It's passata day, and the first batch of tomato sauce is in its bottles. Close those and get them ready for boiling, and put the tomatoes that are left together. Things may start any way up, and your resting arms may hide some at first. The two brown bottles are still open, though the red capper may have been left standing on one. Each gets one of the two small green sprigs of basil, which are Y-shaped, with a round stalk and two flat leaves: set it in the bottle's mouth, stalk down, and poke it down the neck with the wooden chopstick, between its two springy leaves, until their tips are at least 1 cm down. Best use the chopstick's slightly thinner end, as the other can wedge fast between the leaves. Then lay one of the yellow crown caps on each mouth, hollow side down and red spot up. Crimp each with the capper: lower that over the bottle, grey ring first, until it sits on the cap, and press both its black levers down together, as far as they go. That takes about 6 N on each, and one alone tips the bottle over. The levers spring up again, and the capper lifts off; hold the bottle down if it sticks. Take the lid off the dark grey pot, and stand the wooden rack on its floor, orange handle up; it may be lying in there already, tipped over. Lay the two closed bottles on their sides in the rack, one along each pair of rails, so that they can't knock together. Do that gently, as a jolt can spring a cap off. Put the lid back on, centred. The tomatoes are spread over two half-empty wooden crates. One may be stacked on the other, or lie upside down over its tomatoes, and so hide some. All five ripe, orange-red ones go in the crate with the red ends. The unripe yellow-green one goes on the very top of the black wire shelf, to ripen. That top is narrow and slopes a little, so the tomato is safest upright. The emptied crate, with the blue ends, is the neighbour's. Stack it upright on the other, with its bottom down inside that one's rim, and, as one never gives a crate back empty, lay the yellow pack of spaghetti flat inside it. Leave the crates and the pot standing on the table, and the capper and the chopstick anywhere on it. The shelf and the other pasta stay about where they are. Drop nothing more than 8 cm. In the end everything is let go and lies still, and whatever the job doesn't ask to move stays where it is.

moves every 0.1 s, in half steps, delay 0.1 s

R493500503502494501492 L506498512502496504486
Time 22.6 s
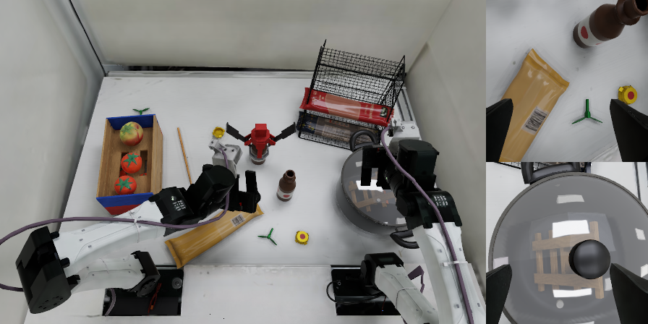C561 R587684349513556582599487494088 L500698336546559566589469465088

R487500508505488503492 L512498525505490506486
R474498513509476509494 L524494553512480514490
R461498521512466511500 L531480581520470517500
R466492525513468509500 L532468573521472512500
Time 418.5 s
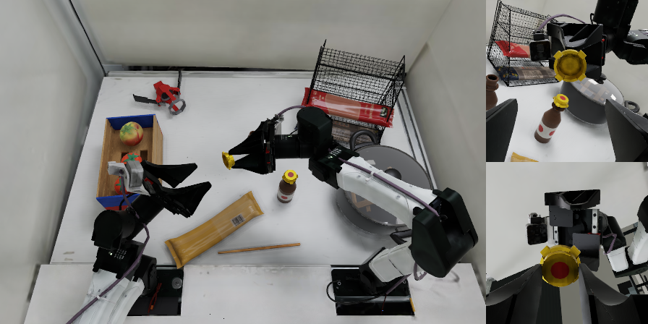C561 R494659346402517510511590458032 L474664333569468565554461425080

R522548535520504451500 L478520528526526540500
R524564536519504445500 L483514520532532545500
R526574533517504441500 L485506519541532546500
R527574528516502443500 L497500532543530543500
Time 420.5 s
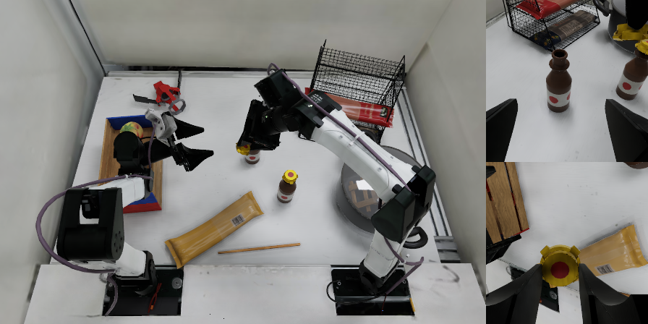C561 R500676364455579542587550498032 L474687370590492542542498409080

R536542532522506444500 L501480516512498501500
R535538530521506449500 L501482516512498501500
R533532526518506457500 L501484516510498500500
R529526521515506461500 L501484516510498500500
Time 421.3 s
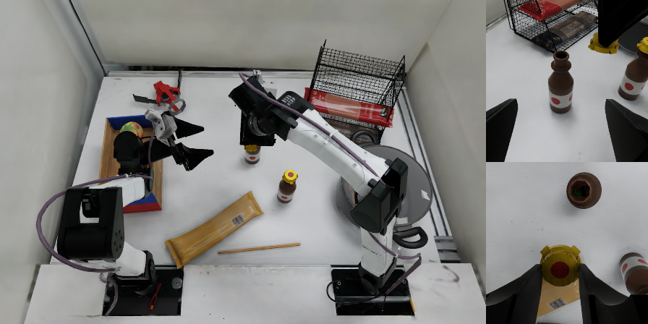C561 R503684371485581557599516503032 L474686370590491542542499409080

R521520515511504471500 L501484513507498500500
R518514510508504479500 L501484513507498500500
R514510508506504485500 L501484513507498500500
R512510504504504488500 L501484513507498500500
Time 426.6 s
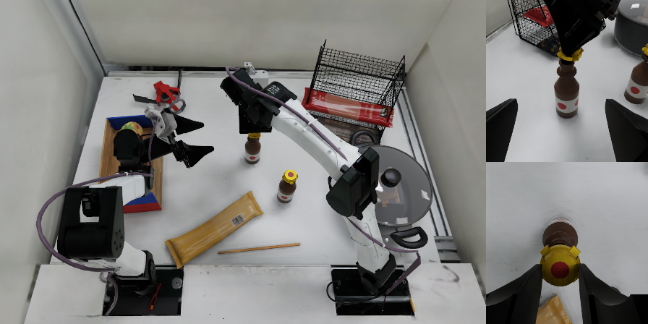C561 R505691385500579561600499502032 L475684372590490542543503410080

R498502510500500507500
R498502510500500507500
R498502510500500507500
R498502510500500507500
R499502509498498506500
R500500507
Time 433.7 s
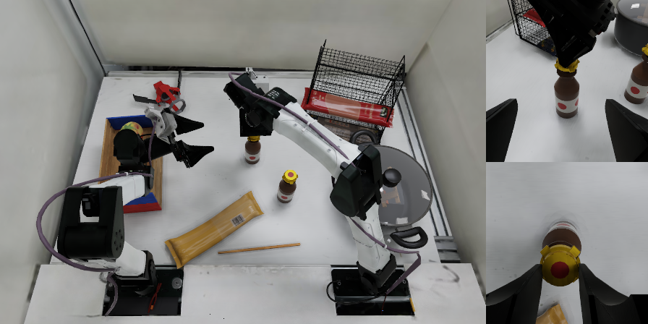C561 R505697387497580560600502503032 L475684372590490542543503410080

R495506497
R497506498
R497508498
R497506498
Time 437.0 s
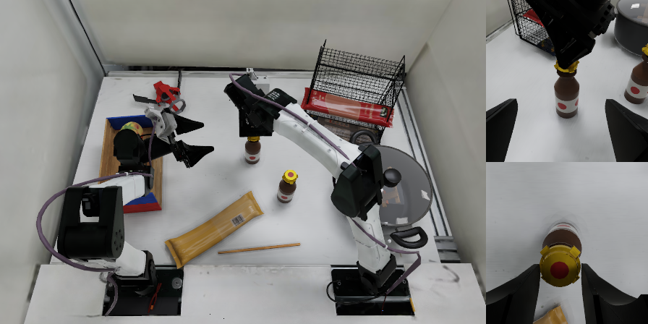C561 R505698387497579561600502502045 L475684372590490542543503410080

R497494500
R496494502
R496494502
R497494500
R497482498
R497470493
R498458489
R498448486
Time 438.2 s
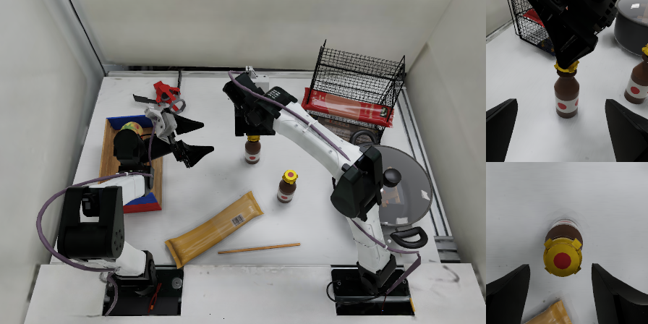C561 R504695386497579561600502502055 L475684372590490542543503410080

R503478495
R502478497
R501478496
R500478497
R500478497
R500478497
R501478498
R500478497
R500478497
R501478498
R500478497
R501478498
R500478497
R501478498
R501478498
R500478497
R500478497
R501478498
R500478497
R500478497
R501478498
R501468496507496500500 L496502509497494500495
R503456492512490501500 L493504517494488501495
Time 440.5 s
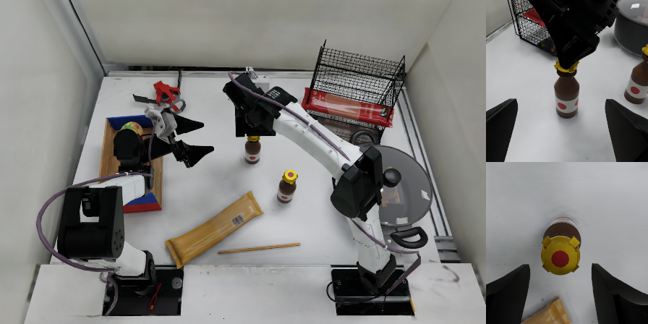C561 R505695385497580560600502502055 L475684372590490542543503410079

R509434487525482503500 L484508533488476504490
R514408483535474505500 L478508546485464504490
R516378484548466512500 L473504557483456507490
R509356494558464518500 L469502561483452507490
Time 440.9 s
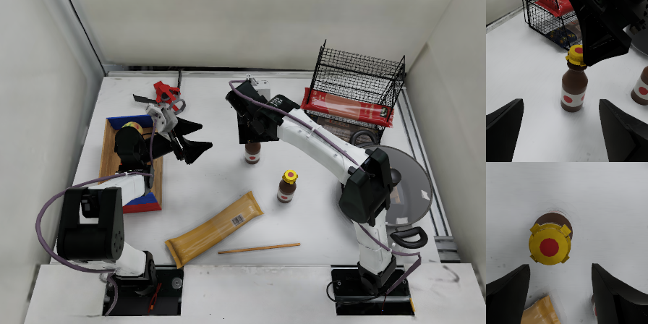C561 R508695381496578563600498508055 L473687376585494552552495414067

R513378499559462524525 L467506565481450509490
R517406500556462525525 L464510565479450510490
R519432497552460527518 L463512564477448508490
R513438495551458528500 L462508561479448510490
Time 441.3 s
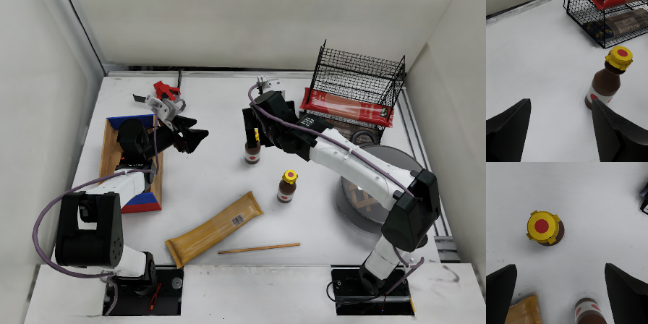C561 R513685375480562576597502524079 L469689384572504570570488429054

R514432498552456534500 L462506561480448508490
R512424496554456535500 L460506560480448508494
R510422492555452536500 L459508562480448508500
R508422489556452535500 L458514563475448507500
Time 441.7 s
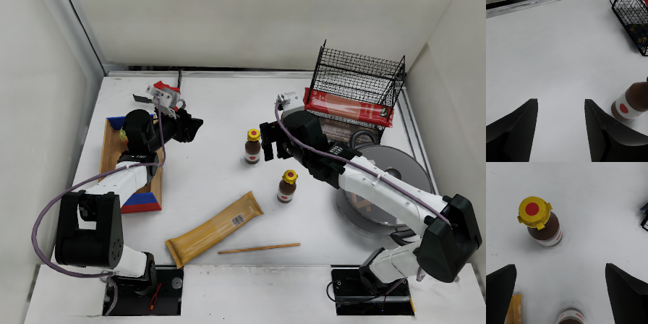C561 R520686371462547580592507540079 L464691393552515584585485450043

R509424484556450535500 L459520562474448506500
R508422479558450533500 L458520561474448506500
R509422477558448533500 L460516557475448504500
R508420471560448532500 L460516557475448504500
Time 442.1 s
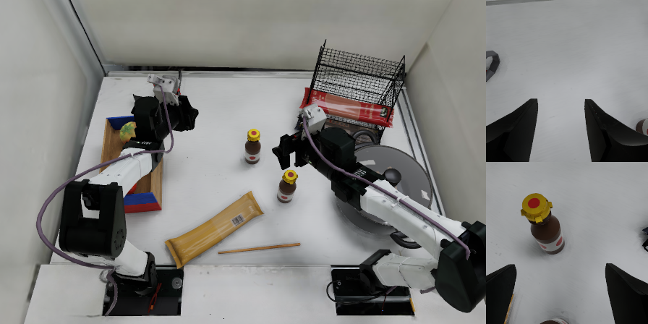C561 R528686367445527579583511555079 L460693402531529591595483473043

R509422467560448530500 L459514555475448504500
R509424462560448530500 L458514553475446504500
R504422463556452525500 L459516552475446504500
R498424464549458520500 L458516549477446506500
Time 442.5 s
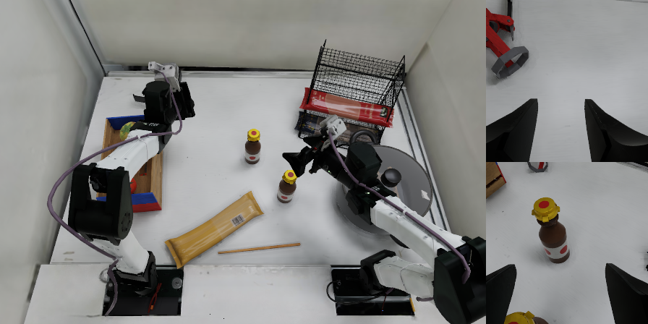C561 R534686364431506572572511569079 L455695411508541591599484498043

R488428472540466513500 L460518547477446506500
R484440477530476509500 L459518545474446506500
R487456484521482505500 L457518543474446506500
R492470490513488502500 L457518541474446506500
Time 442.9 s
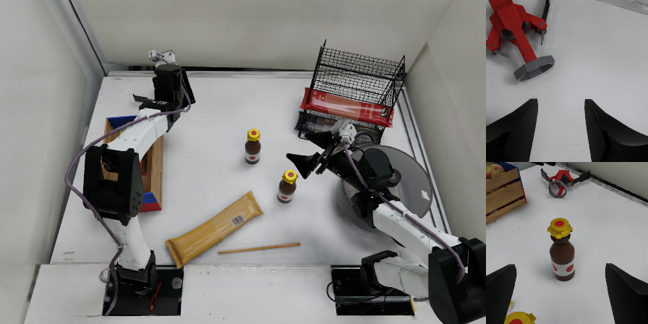C561 R534680361423491563563504578079 L451698420486551585597489523043

R494478491509490501500 L458522536474448506500
R496480495508492503500 L459524530474448506500
R496480495508494503500 L457526523474452506500
R498482496506494502500 L454526517475454507500
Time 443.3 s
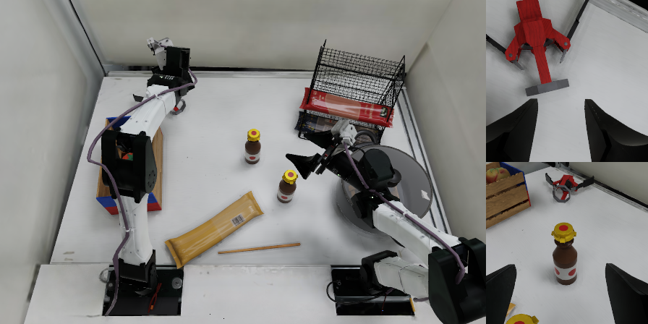C561 R534679360422489561561503579079 L447699430466559573589494546043

R498484496507494500500 L461522500481466506500
R498484496507494500500 L464526492484474506500
R498484496507494500500 L469528488487482505500
R498484496507494500500 L474522502492486504500
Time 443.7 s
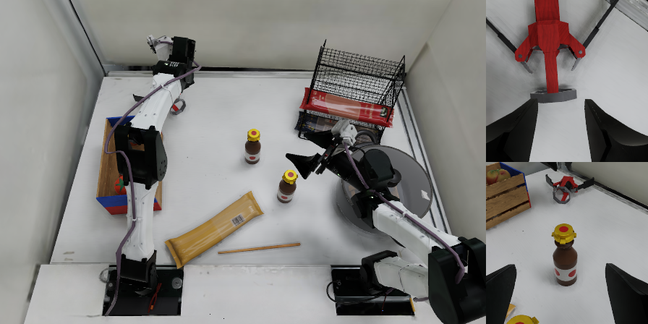C561 R534679360422489561561503579079 L444703433456565562582500558043

R498484496507494500500 L475520507497488505500
R498484496507494500500 L475514504498488503500
R498484496507494500500 L475510504500490503500
R500484497506494502500 L475506507502492504500
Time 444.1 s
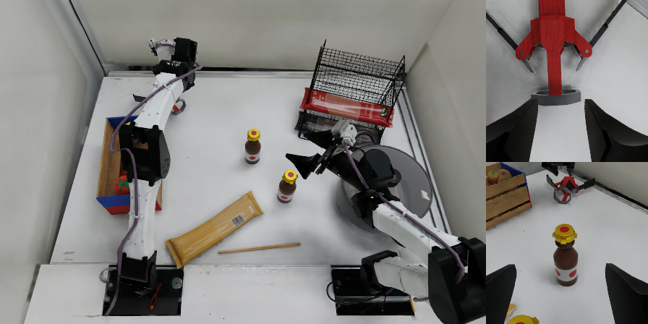C561 R534679360421489560561503580079 L444707434454567558580503560043

R500486497 L474506509503492502500
R498488499 L478512511503494502500
R498492499 L478512511503494502500
R499494502 L482508512505494503500
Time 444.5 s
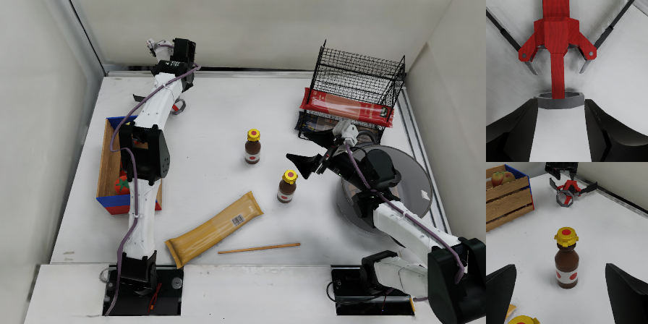C561 R534678359420487559559501581079 L442708434453567557579503561043

R499494502 L483504510505496503500
R499494502 L486504510505496503500
R499494502 L485504507503496502500
R500494500 L485506504502496504500
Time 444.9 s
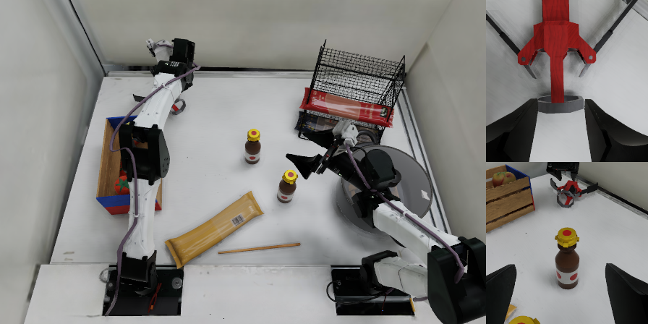C561 R534678359420487558559501581079 L442708435453567558579502561043

R499494502 L485506504
R500494503 L485506504
R500494503 L485506504
R500494503 L485506504
R500494503 L485506504
R500494503 L485506504
R499494502 L485506504
R499494502 L485506504
R499494502 L486506502
R499494502 L489506502
R499494502 L493504500
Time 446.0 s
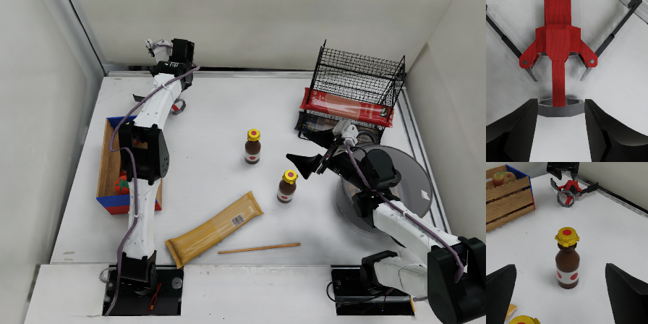C561 R534678359420487558559502581079 L441709435452566558578503562043

R500494500 L497502500
R500494500
R500494500
R500494500
R500494500
R500494500
R499494502
R500494500
R500494500
R500494500 L497514505
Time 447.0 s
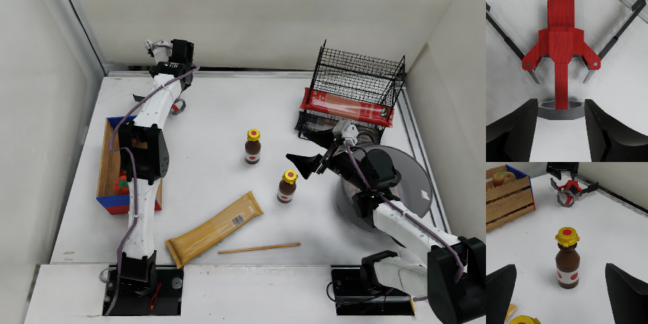C561 R534678359420487558559502581079 L440709435451565558578503563043

R500494500 L493528510
R500494500 L488540514
R499494502 L487544515
R499494502 L487538515501498498500
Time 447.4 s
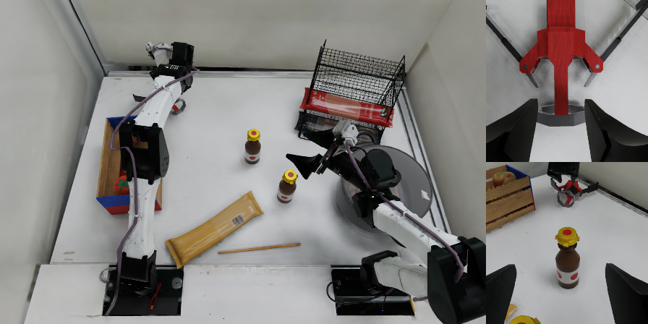C561 R534678359420487558559502581079 L439713436451566557578504563043

R500494500 L491526516
R500496500 L495516514
R500496500 L498514513
R500496500 L496514512
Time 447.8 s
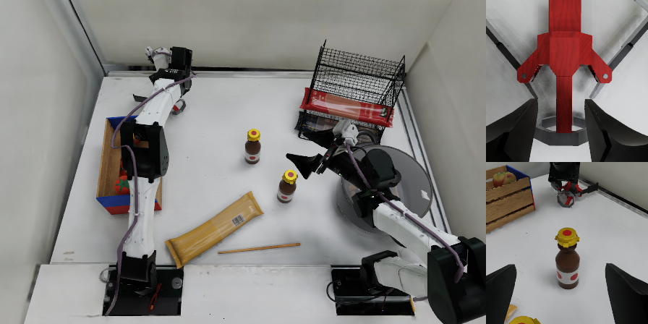C561 R534678359420487558559502581079 L437718438450565557577504564043

R500496500 L498514510
R500496500 L497516508
R500496500 L499514509
R500496500 L500508507
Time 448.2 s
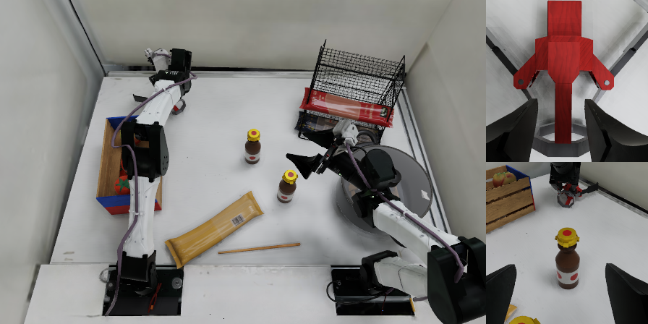C561 R534678359420487558559502581079 L437720439450565557577504564043

R500496500 L501504506
L502500504
L502498504
L502498504
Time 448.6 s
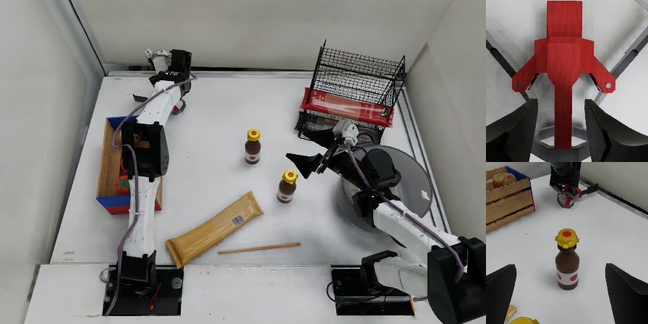C561 R534677359420487558559502581079 L436721439449565557577504564043

L502498504
L503498502
L503498502
L503498502
L503498502
L503498502
L503498502
L503498502
L503498502
L503498502
L503498502
